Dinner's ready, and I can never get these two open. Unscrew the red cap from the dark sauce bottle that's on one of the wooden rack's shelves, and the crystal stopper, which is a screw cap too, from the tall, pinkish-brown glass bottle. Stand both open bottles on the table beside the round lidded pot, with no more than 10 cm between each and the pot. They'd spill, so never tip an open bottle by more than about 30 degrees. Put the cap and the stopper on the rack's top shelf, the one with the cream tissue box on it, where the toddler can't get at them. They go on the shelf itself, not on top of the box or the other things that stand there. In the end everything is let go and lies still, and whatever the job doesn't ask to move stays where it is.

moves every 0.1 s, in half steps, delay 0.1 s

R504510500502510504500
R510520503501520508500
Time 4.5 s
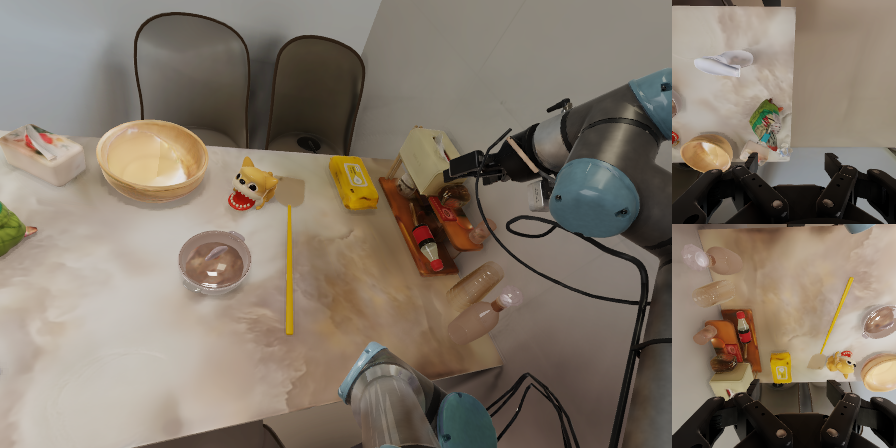C546 R589589375488586549403500476087 L357592310486588545404499473087

R519540506502538518500
R527556509503554525500
R537576512504574535500
R545594515505590543500
R550608516506604549500
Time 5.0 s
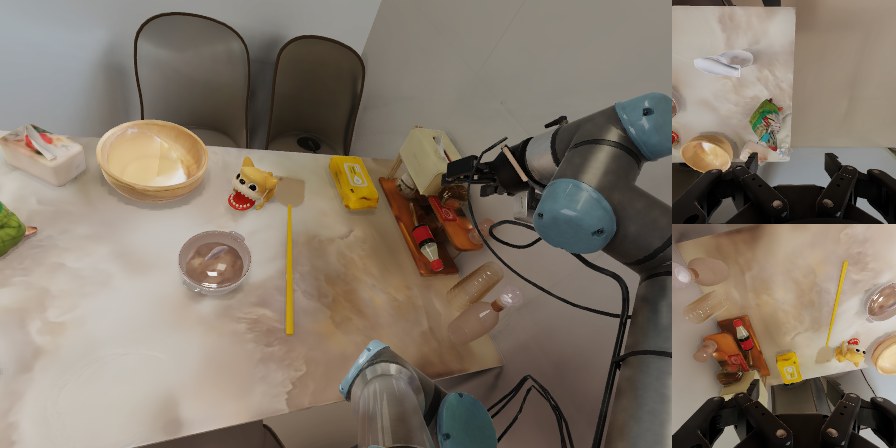C546 R593596376491584553401488501087 L357592310486588545404499473087

R556618517506612553500
R558622517508618555500
R560626517507620557500
R560628517507622557500
R561628515507622559500
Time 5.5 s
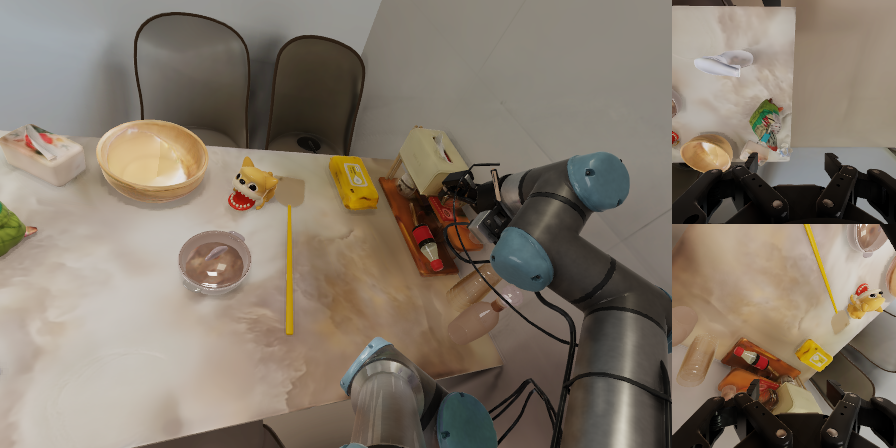C546 R601614379501581558425462554087 L357592310486588545404499473087

R561630515507622559500
R561630515507624559500
R561630515507624557500
R561630515507624557500
R561630515507624557493
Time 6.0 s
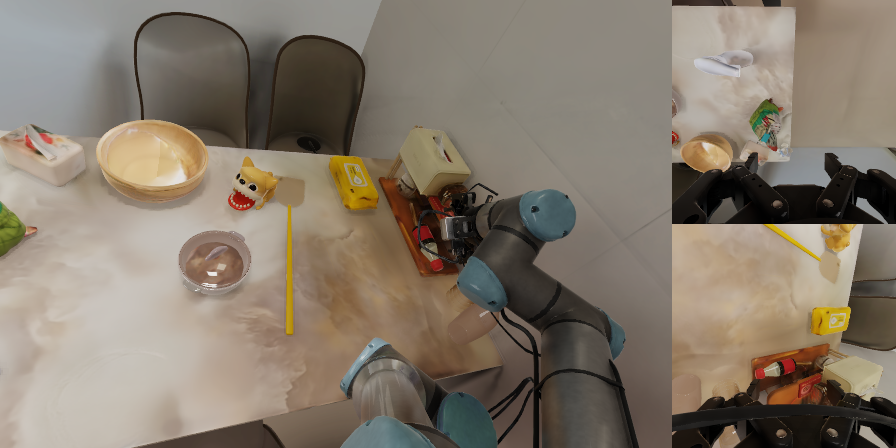C546 R610633382513582556486445583087 L357592310486588545404499473087

R561630515507624557493
R559630515507622557479
R559630515507622557479
R557626513508618555473
R555622513506614553475
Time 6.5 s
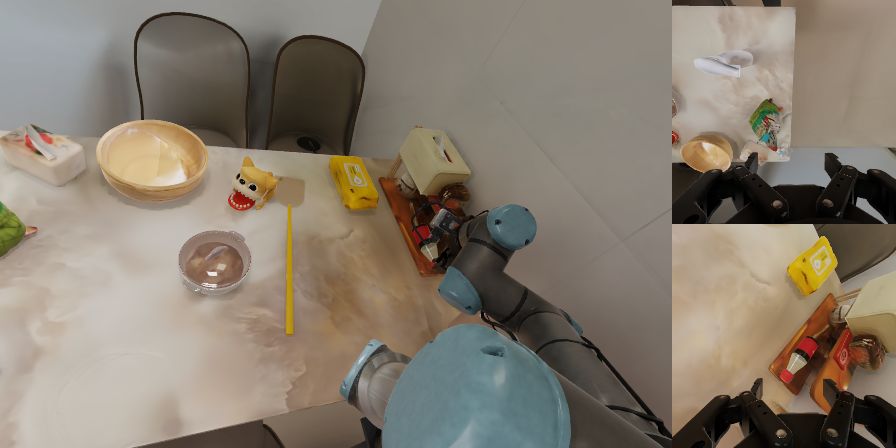C546 R620653385522585548553449567071 L357592310486588545404499473087

R547608510505602547477
R541594509505590541482
R534574506504570533487
R526556505503554525490
R518536504502534516495
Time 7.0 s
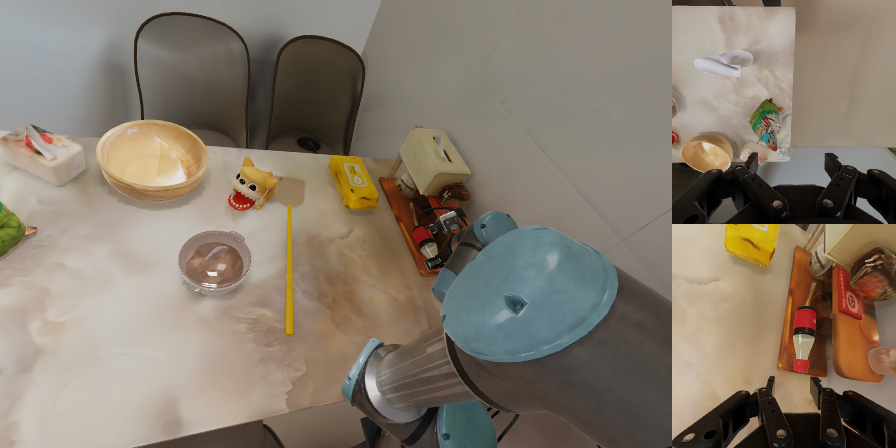C546 R626667386523589539588463532048 L357592310486588545404499473087

R512522503501520510500
R508512503500512504500
R504506502500506502500
hold
hold
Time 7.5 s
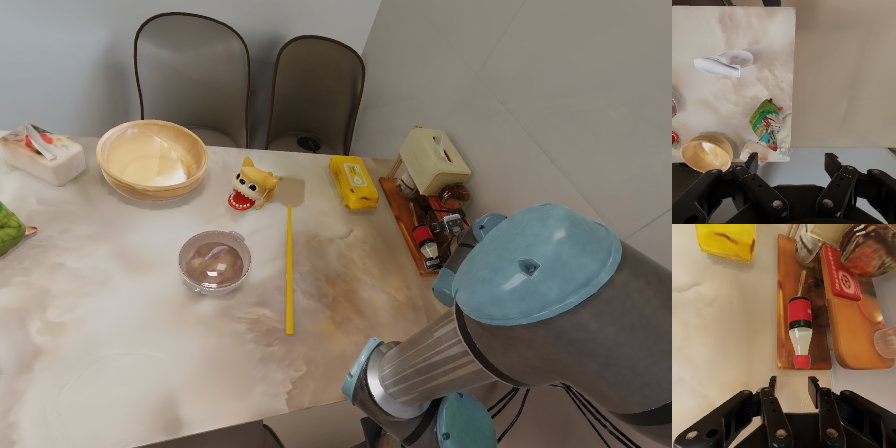C546 R627670386523590537591467524045 L357592310486588545404499473087

hold
hold
hold
R509512507504498500500
R516524514510496501500
R529540526516494502500
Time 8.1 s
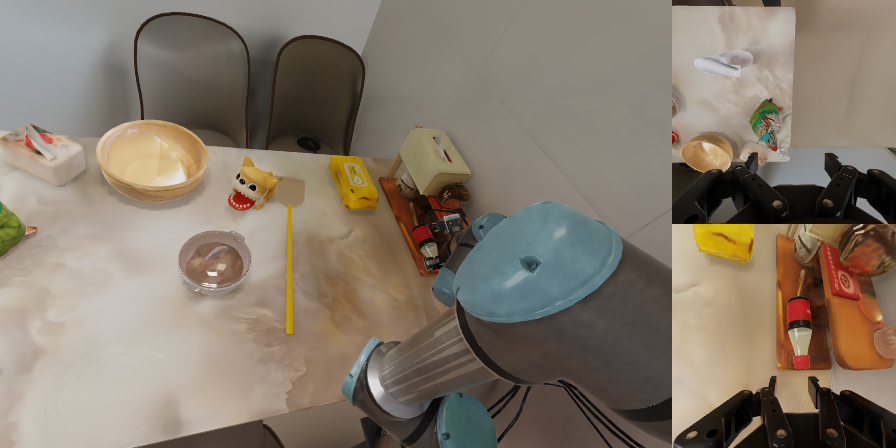C546 R628670387523590538591467523045 L357592310486588545404499473087

R538552535520492502500
R541556545522492505500
R540556553521490507500
R532554552519490510500
R526552549517488512500
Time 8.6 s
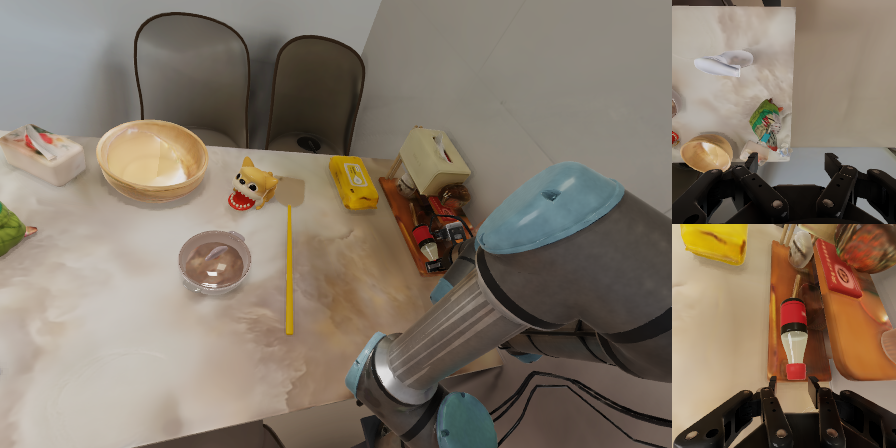C546 R633678394519586548591466523045 L357592310486588545404499473087

R517544540513490514500
R512536532511490511500
R508524521507494509500
R505514513505496505500
R503508506502498502460
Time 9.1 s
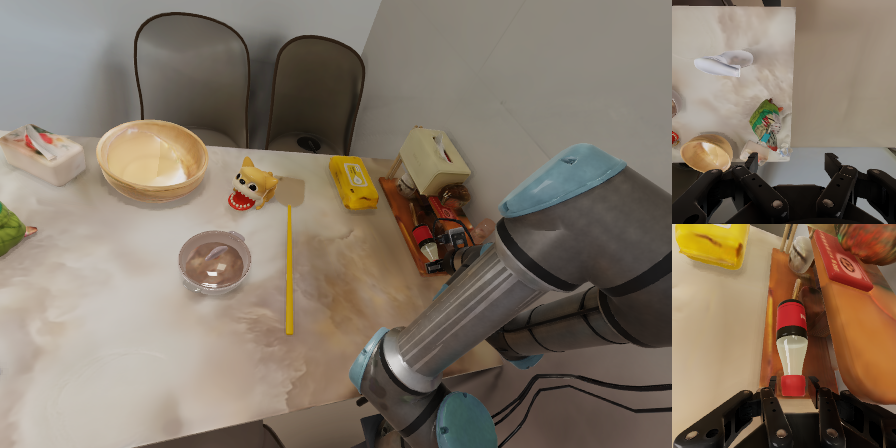C546 R636684399512584554592470526045 L357592310486588545404499473087

R502504502502498502460
R500502500500500502460
hold
R500500500500500500466
R500500500500500500467
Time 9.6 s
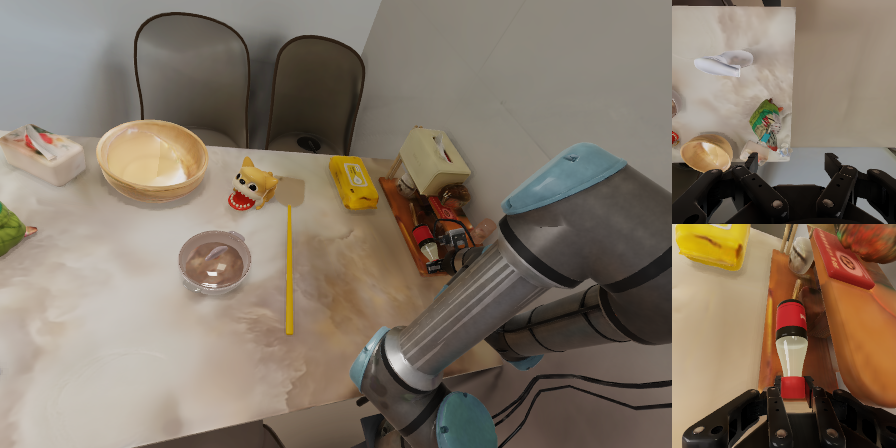C546 R636684399511583554592471526033 L357592310486588545404499473087

R500500500500500500467
R500500500500500500467
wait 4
R493494491
R488486484498500500490
R479478473496502500490
R474470467494502499490
R465460458490504501490
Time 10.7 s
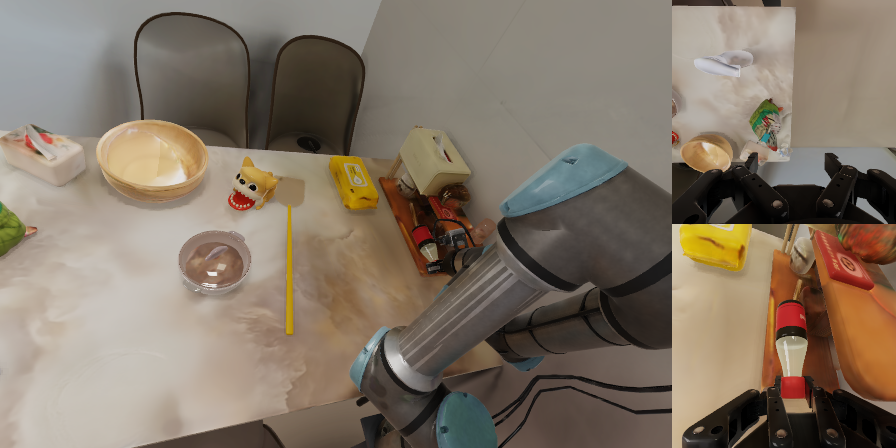C546 R634682397511584553592471526033 L357592310486588545404499473087

R459452453486504500490
R452440450484504502490
R446434449480504502490
R443434457479504504490
R444438463481502504490
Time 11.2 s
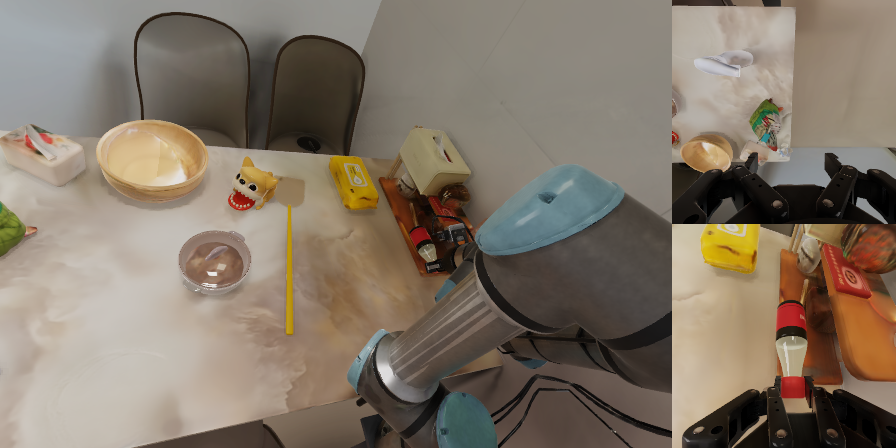C546 R627675390511588546593475526033 L357592310486588545404499473087

R459454475488502503490
R472468485492500501490
R485480492
R492488497
R496494500
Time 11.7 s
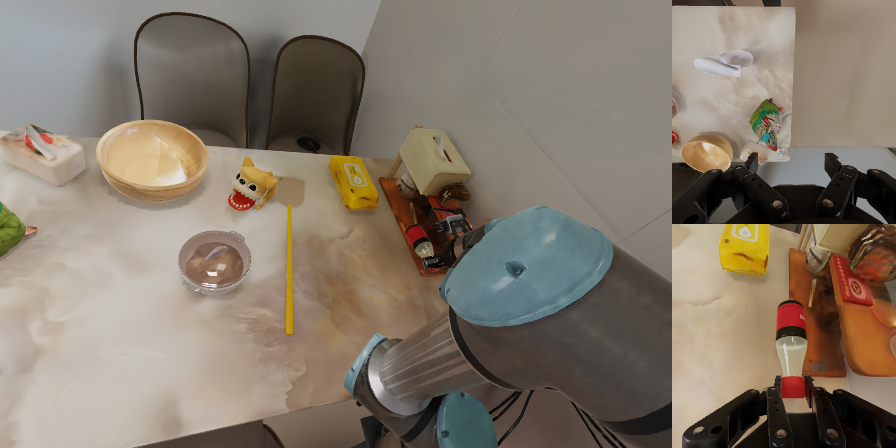C546 R622669387510591540593477527033 L357592310486588545404499473087

R498496500
hold
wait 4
R485490492495498495490 L513496512
R466480484489494493490 L525494523502500500500
R435462468480488486490 L551486546504500500500
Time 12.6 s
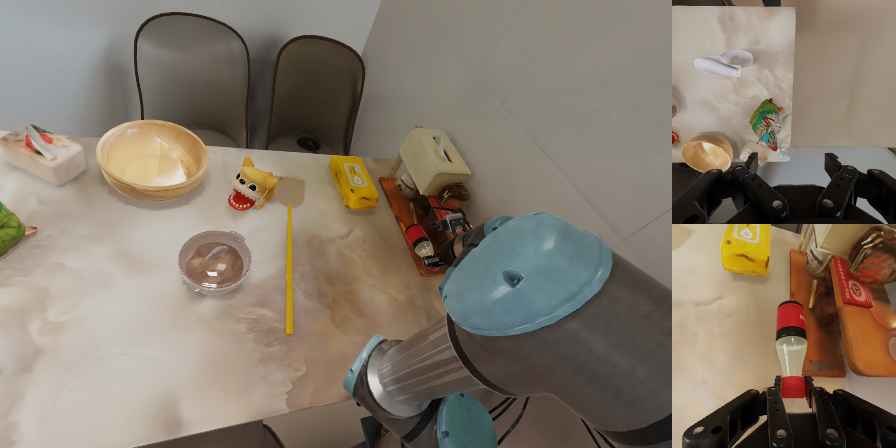C546 R621668386511591539593476528033 L358592311486588545404499473087

R410446457472484479490 L573480565506500501500
R380430442463478471490 L602474591510500503500
R359416429458474465490 L626468609512500503500
R340412419452472462490 L651468618514500504500
R329412409451470458490 L671468621514500504500
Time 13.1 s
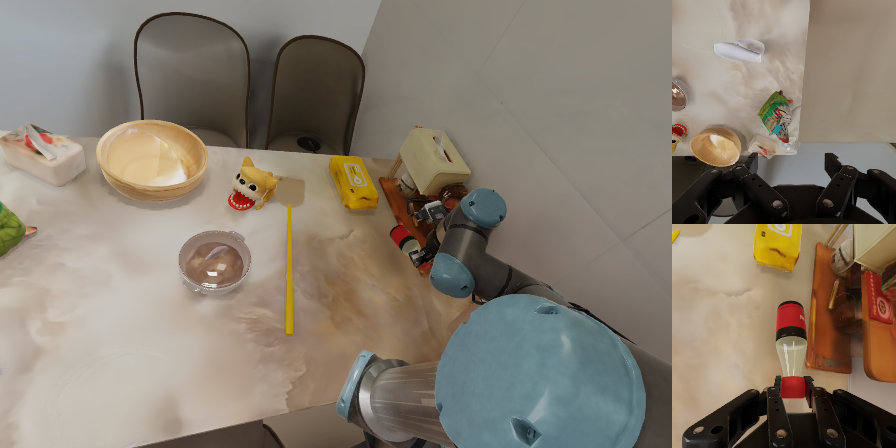C546 R605659379520595524586471542033 L371588323485586549404499473087

R322420403449468456490 L689480605516500504500
R317428398447466455490 L703490590518500504500
R313444395447466455490 L713508557518500504500
R311454393445466455490 L718522532518500504500
R309468391447466455490 L716540495518500504500
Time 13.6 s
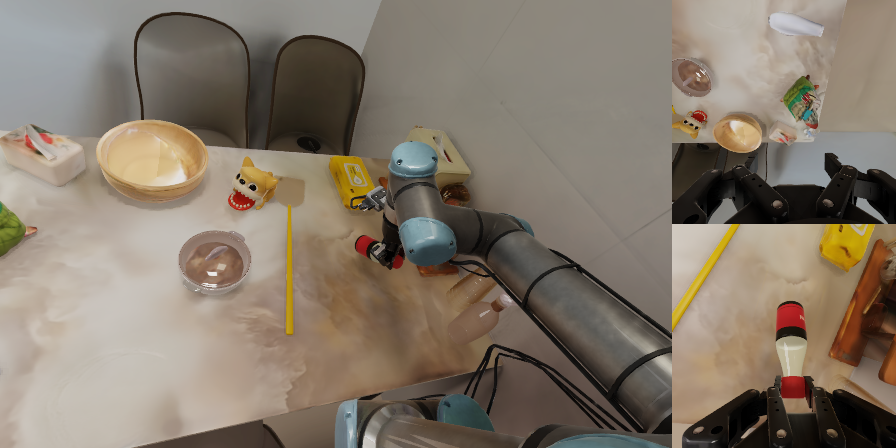C546 R577649365538593503571469564033 L400587337483581556404499473087

R310476389447466453490 L711556466518500504500
R307484391447466453490 L701568437518500504500
R307488393447466453490 L693578418518500504500
R305492396447466455490 L684588407516500504500
R302494400447468455490 L678596404516502504500
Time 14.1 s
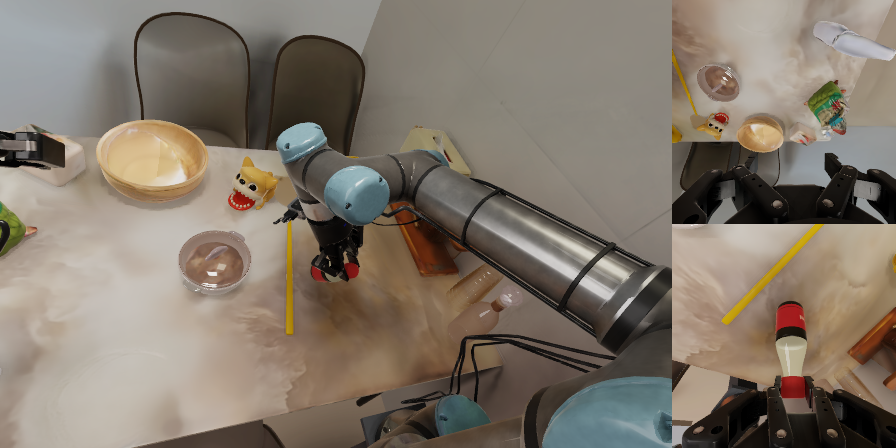C546 R548646349559580487551476582033 L431596330481576562404499472087

R298496406447468455490 L674606410516502504500
R295498411447468455490 L673616416516502504500
R300504418447468455490 L670626427516500504500
R308508423449470458490 L666636437516500504500
R352534440460476467490 L663646451516500504500
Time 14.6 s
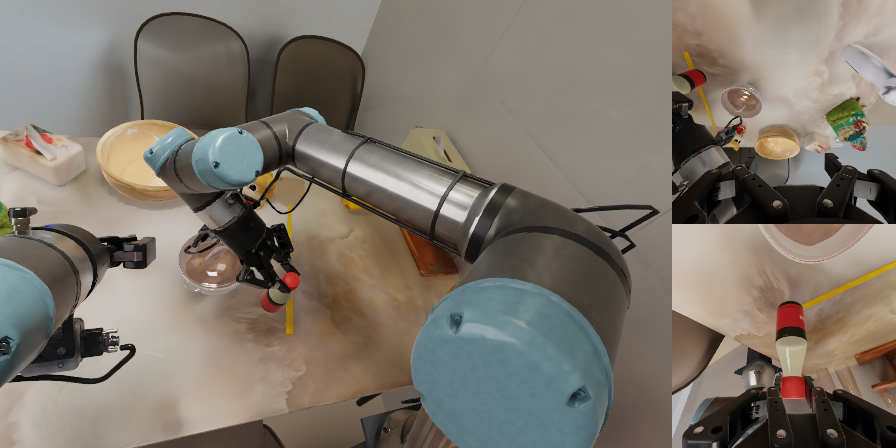C546 R517646336577560479532491594033 L457613317480571568404499473087

R393560455473484477490 L660654460516500504500
R435570472484490486490 L654662474516500504500
R466570484491496493490 L649668485516500504500
R483560490495498495490 L643674497516500504500
R493550495 L640678504516500504500
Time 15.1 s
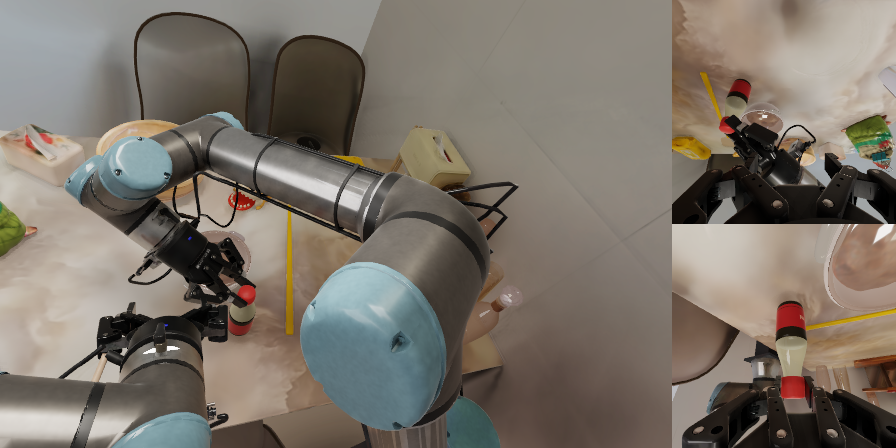C546 R504654331584550478525499597033 L481636313479565573404500472087

R498536496 L632672509514500504500
R500524498 L626666511514500504500
R502514498 L609644511512500503500
R502508498 L596626509510500501500
R502504498 L574598507508500501500
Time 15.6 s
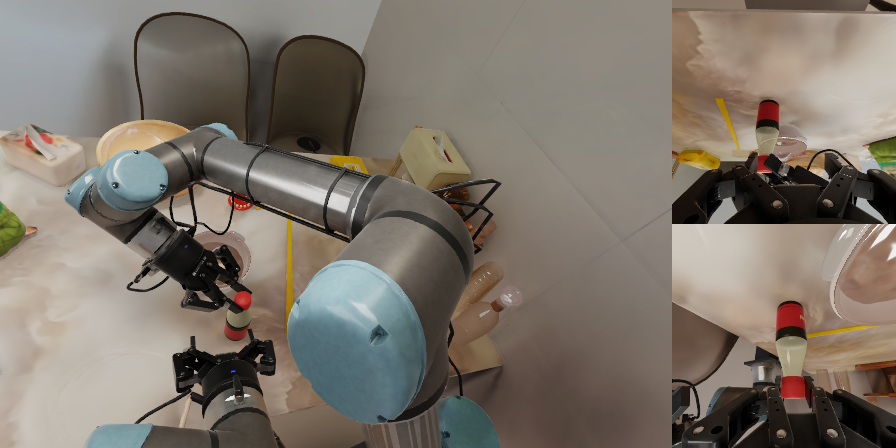C546 R504658331584549478525500597033 L499661314477559578404500472087

R502502498 L556574505
L536548504
L522528503
L512514501
L508506501
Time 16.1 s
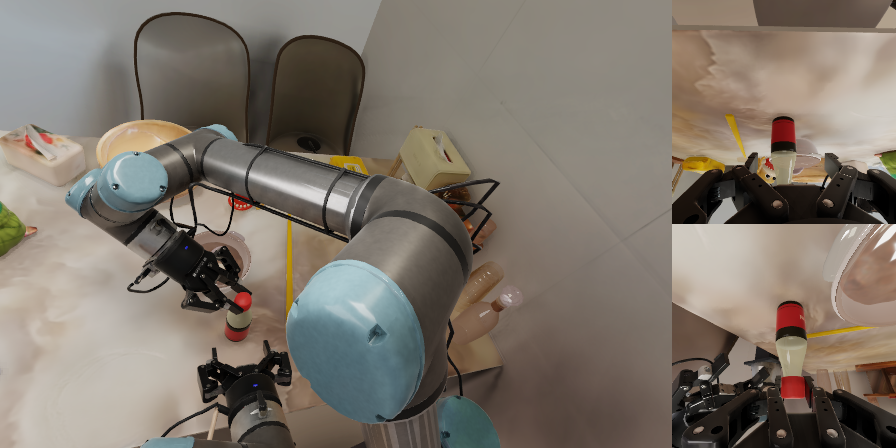C546 R504658331584549478525500597033 L506669315477557579404500472087

L504504500
hold
hold
hold
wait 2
R500500500500500500515
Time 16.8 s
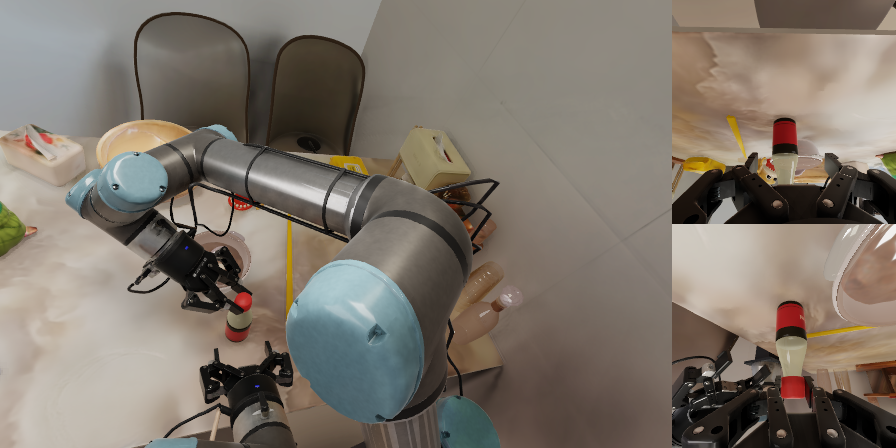C546 R504658331585549478525500597033 L506670315477557579404500472087

R500500500500500500515
R500500500500500500515
R500500500500500500515
R500500500500500500514
hold
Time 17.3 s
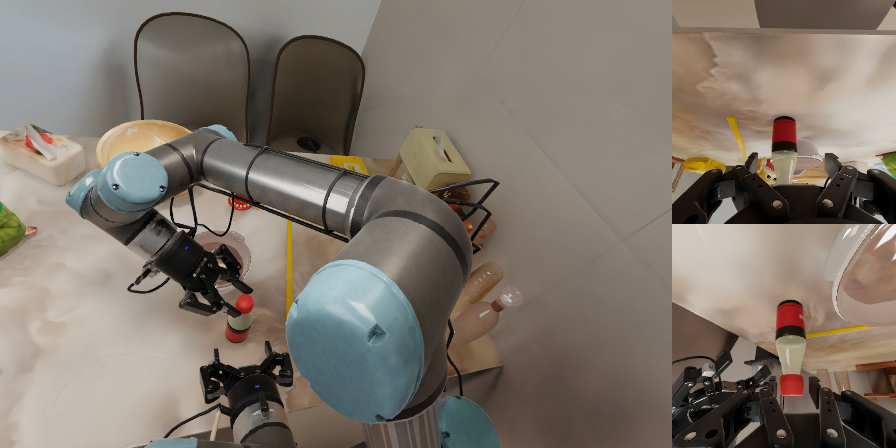C546 R504658331585549478525500597048 L506670315477557579404500472087

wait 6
R500500500503500510500 L497508512
R500502500506500521500 L495518526
R500502500511500542500 L491534545500500500493
R500502500515500558500 L489546563500500500493
R500500500519500575500 L485556575500500500488
